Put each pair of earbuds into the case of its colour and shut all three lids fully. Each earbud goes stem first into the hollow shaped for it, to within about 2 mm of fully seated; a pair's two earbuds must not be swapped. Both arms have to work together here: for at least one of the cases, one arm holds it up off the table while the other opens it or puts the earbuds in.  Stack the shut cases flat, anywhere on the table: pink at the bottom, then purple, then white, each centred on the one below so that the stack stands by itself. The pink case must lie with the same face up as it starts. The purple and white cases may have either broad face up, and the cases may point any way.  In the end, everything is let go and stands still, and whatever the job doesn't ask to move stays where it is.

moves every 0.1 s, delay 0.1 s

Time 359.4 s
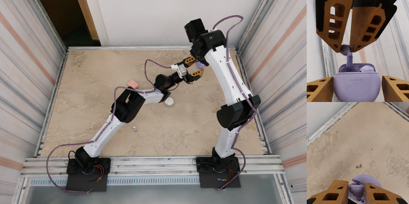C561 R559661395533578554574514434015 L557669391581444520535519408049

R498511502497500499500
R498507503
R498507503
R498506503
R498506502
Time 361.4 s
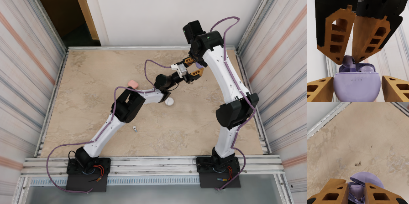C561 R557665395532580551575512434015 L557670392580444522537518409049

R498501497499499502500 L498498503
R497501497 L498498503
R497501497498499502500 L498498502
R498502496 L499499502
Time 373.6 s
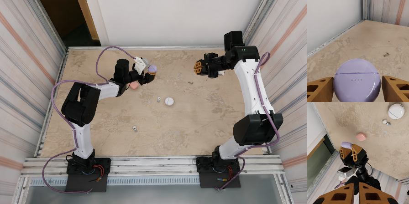C561 R546664378438571532503543410003 L497699404578529555557502418049

R502501500 L413555481478476525490
R501503500 L424551474480480522490
R500504501 L435545472482484519490
R500504501 L463530482489492510490
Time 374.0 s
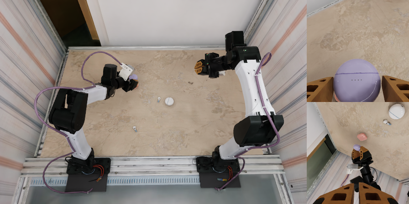C561 R546664377438571533502543410003 L471714400552557563576502435049

R500502501 L486516493496498502490
L499505499
L502503500
R500499502 L502503500
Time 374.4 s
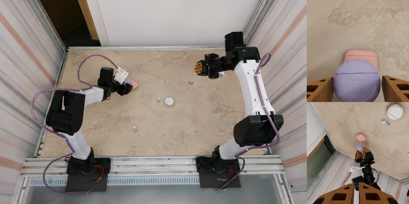C561 R546665377438572532502542409003 L464718397545565562580502440049

R500499502 L502503500
R500499502 L502503500
L502503500
L502502500
L502502500
L503502500
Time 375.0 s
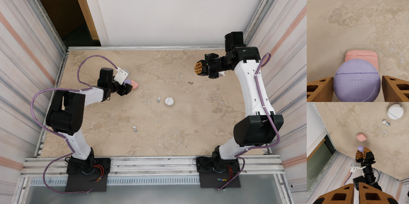C561 R546665377438571533502543410003 L464718397546563562580502440049

L503503499
L502504498
L501504498
L500503499
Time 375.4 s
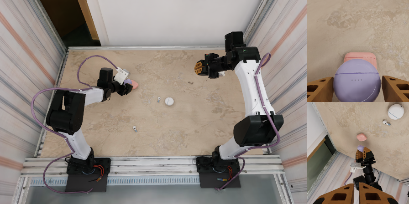C561 R546664377438571533502543410003 L465718397547562562579502439049

hold
hold
hold
hold
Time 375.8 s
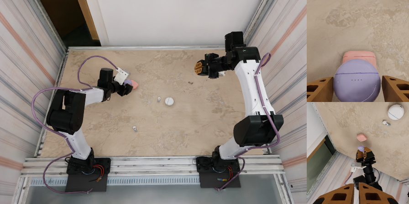C561 R546665377438572533502543410003 L465719397547563562579501438049

L502501503
L505502506
L512504514500502500490
L518503523502503499490
L518502526503503499490
L519501522502503499490
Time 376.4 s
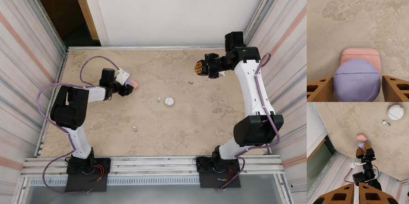C561 R547665377438572533502543410003 L465724399547565559579500438049

L516499514502503499490
L513497510501502499490
L510496506
L509496505
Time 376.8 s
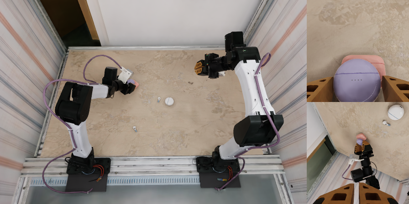C561 R547665377438572533502543410003 L468727403548565559578499437049

L509496504
L509496504
L509496503
L508496503
L507496503
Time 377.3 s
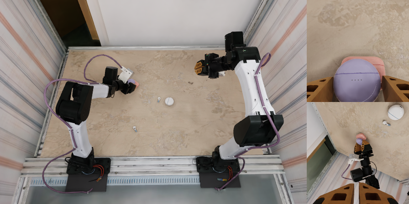C561 R547665377438572533502543410003 L469727404548565559577500437049

L503496502
L500498501
hold
hold
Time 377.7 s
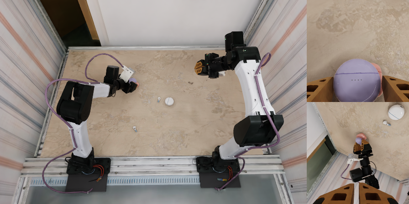C561 R547664377438571533501543410003 L470726404549564559577500436049

hold
hold
hold
hold
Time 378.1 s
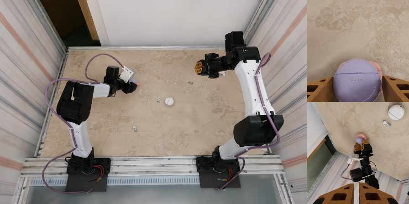C561 R547664377438571533501543410003 L470726404549565558577500436049

L501500499
L503501498499500500490
L503501499
L503500501500501500490
L502501501
L502502501
L502503500
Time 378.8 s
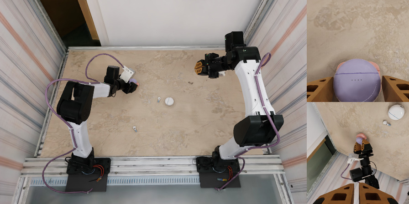C561 R547664377438571533501543410003 L471726404549565558576499436049

L502503500
L502502500
L502502501
L502502500
L502501500
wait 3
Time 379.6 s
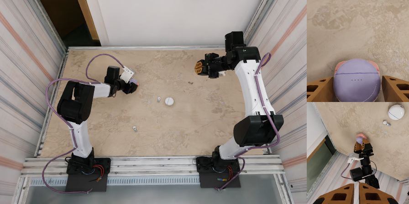C561 R547664377438571533501543410003 L471727404549565557576499435049

hold
hold
R498506503500497497528 L500500501500500500526
R495512506501495494528 L500500500500500500526
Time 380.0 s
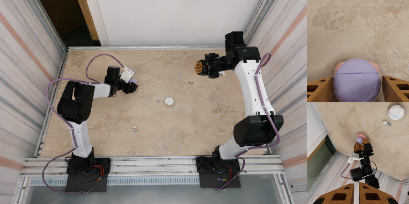C561 R547664377438571533501543410009 L471727404549565558576499435050

R489531514502489484516 L500500500500500500523
R481548519503482476500 L499499500
R472562523505475469500 L498498497
R468569525506470465500 L496496496500499500500
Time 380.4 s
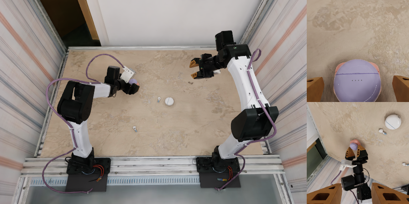C561 R542673381445579526517542411030 L471727404549565558576499435073

R465570520507467464500 L494492493
R463569516508466465500 L491489489501498500500
R463569508508465465500 L489486487
R464568505508464466500 L487481487503498499500
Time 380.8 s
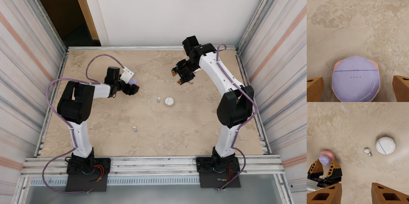C561 R527695385466593513558532425030 L471727402549566557576499435073

R466563501507466469500 L484471487505497499500
R470559498506468472500 L480467482506496499500
R478543493502478481500 L480469484506496499500
R483531491499486488500 L481474488505496499500
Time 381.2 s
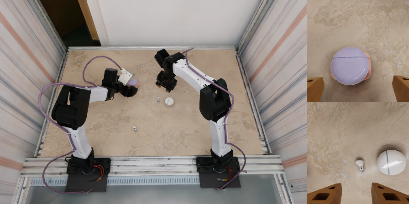C561 R513715383488599509586515452030 L469722398549564559577500436073

R494516494499493493500 L485483493503497499500
R501509497499497495500 L489490494502497500500
R504508498499498495500 L490492496
R504507498499498495500 L491492496
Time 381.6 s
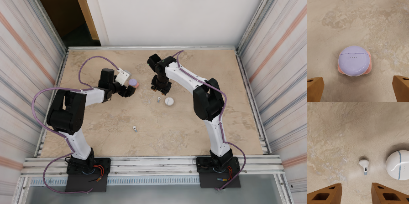C561 R509719382491599508590512458030 L467719396549562561577501437073

R504508498499498496500 L491490498
R505509497499498495500 L492490498
R505510496498498496500 L493491499
R504508495498498496500 L495495500
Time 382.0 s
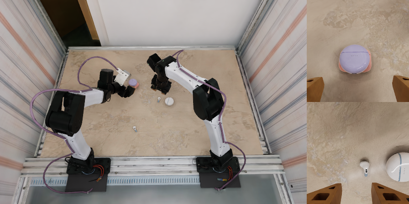C561 R509719383492599509590511458030 L466718395549561562578502437073

R503505495498499497500 L496500499
R503503495 L497502500
R503502496 L498502500
R503501496
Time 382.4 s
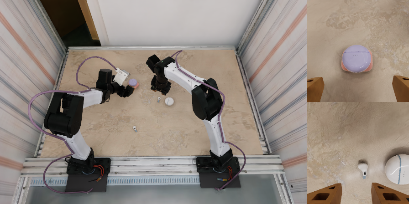C561 R509720383494599509591509460030 L465717395548561563578502438073

R503501497
R502501497
R501501498
hold
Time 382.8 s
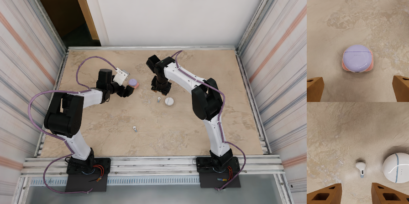C561 R510720382495600508591508460030 L465717395548561563579502438073

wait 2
R500505500
R500509500499502500500
R501517500497503498500
R501524500495504498500
R500526501495504497500
R500522502496504498500
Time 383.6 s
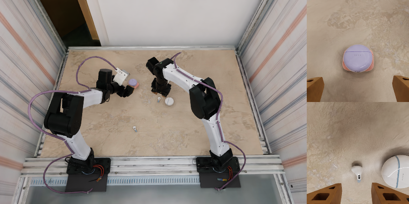C561 R510724381497600505591504459030 L464717395548561563579502438073

R498515504498503499500
R497509505500503500500
R496506506500503501500
R496504507501503501500
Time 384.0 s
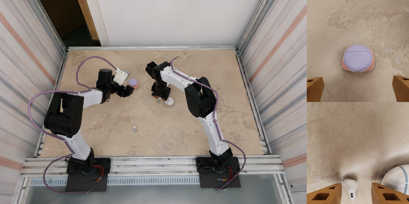C561 R512733380502600498591497459030 L464717395548561563579502438073

R496502507501503501500
R496500507502503502500
R496499507502503502500
R496499507502503502500
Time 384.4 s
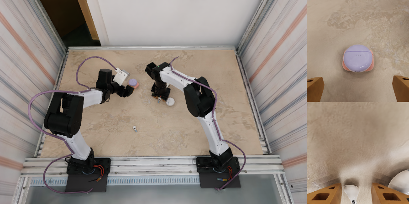C561 R512734380503600497591496459030 L464717395548561563579502438073

R496499507502503502500
R496499507502503502500
R496499507502503502500
R496499506502503502500
R497499506502502502500
R497499505
R497499504
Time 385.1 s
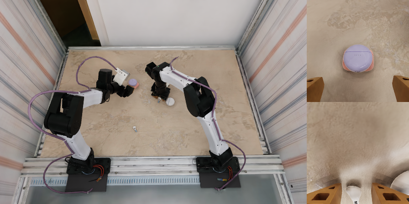C561 R511734381502600498590497457030 L464717395548561563579502438073

R498499502
R499499501
hold
hold
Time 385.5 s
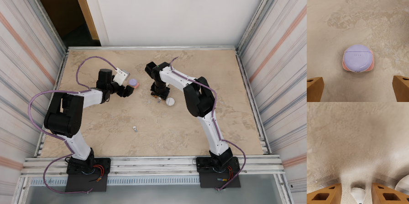C561 R510734382501600500590499457030 L464717395548561563579502438073

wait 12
R502499498499500498495 L495500502500499500500
R504499497499500497495 L490500504500498500500
R504499497499500498493 L478500507500495500500
R503499498499500498493 L468500510500492500500
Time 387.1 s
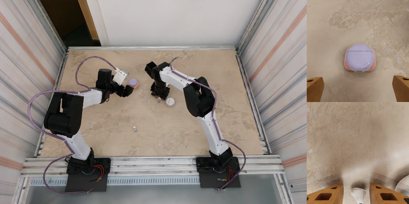C561 R510734382501600500590499457025 L463717396547561564580502440073

R503499498499500498493 L470500509500493500500
R503499498499500498493 L477500507500494500500
R504499498499500498493 L489500503
R504499498499500498493 L496500501
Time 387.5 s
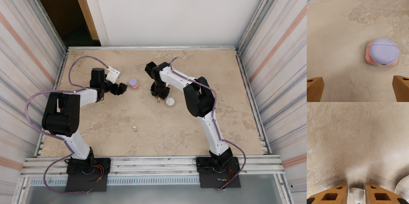C561 R510734382501600500590499457017 L454717398541561567584502446073

R503495498499500499494 L498500501
R503492498500500499495
R501485501502501501495 L498500501
R498479503504501503506
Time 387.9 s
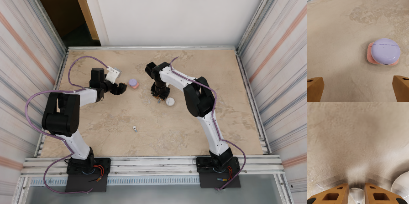C561 R511734381502600498590497457015 L453717399541561568585502447073

R489472497506486504500
R480465490508470506500
R473466481509455505500
R467473472508445503500
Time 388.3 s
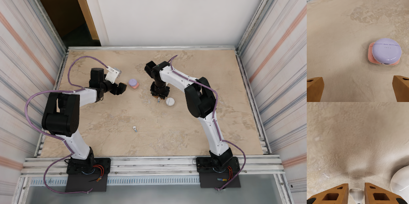C561 R509730379500600501595500469015 L453717399541561568585502447073

R466485468506442502500
R467494468505442501500
R474504473502451500500
R477510478501460499500
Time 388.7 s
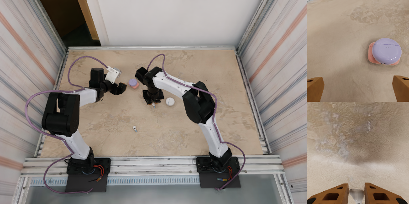C561 R500728368500600501598500522015 L453717399541561568585502447073

R485514487500479499500
R492520494498494498500
R495521500
R495520503500501500500
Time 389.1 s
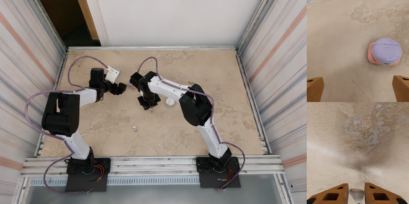C561 R496730363502600500591499542015 L453717399541561568585502447073

R495512504
R494506504502501502500
R495506503
R496506503
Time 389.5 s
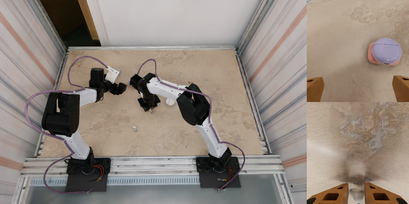C561 R496733363503600499591498542015 L453717399541561568585502447073

R496506503
R496506503
R496506503
R496506502
R497506501
R499506500
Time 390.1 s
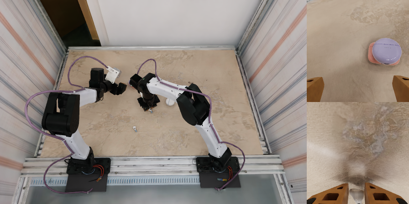C561 R495733364501600500591499542015 L453717399541561568585502447073

R501505499
R501503498
hold
hold
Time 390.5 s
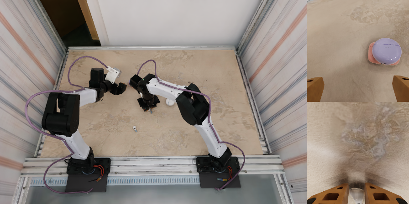C561 R495734364501600500591499541015 L453717399541561568585502447073

hold
R500500499500500500514
R500500499500500500511
R500500500500500500507
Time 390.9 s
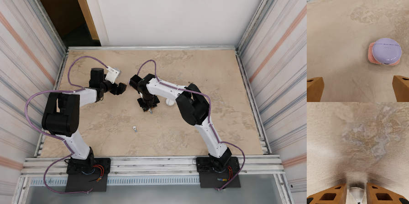C561 R495734364502600500591499541023 L453717399541561568585502447073

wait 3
R500498501
R500498501
R500495501
R500492501501500502500
R499486501502500503500
R500481501503500503500
R500473501504500504500
R501466500505500505500
R504450512510494517500
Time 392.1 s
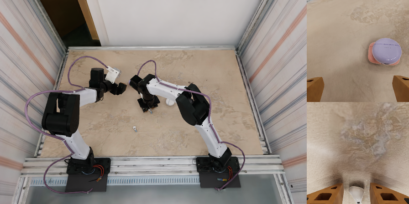C561 R496734364502600500591499541026 L453717399541561568585502447073

R507437525515489528500
R520441542524475540500
R530451560533465548500
R545468553543458544500
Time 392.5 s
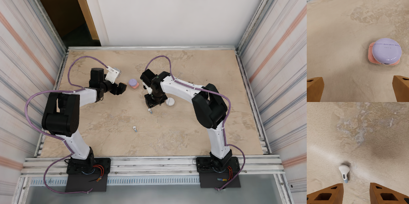C561 R504724367481598509586513549026 L453717399541561568585502447073

R547475542553455539500
R540477521557456530500
R534473511560459525500
R523478502548470517500
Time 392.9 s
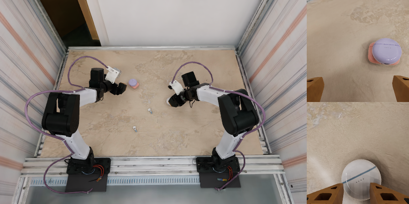C561 R528728374447581526564517575026 L453717399541561568585502447073

R515481499536479512500
R501472507528485509500
R494468511523489507500
R491468512518491506500
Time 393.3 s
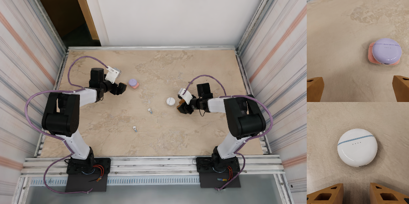C561 R535732370437570533550504586026 L453717399541561568585502447073

R493472510515493506500
R494475507512494505500
R495476507511495505500
R496480505509496505500
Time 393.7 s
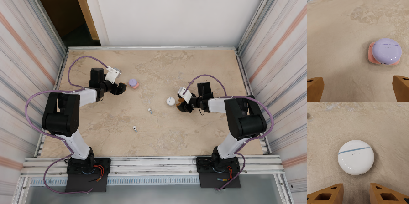C561 R534728372434566536547498588026 L453717399541561568585502447073

R498487503505497503500
R499495501502499502500
hold
hold
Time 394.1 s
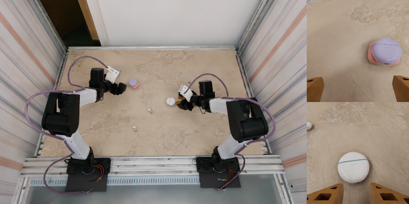C561 R533724373430561538544494590026 L453717399541561568585502447073

hold
hold
R498506498498496499540
R494510497496492498540
